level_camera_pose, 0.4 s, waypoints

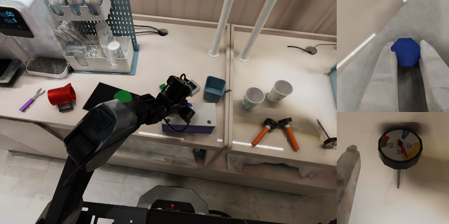R 635 680 205, 0 99 11, -100 0 -2, 69. L 75 657 356, 48 77 43, 67 -1 -74, 20. Camera 762, 0 89 45, 100 0 0
R659670301500599511400500498069 L519664339548577543567499426020

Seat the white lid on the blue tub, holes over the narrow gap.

R659677308500599511400500498068 L519664339548577542567499426040
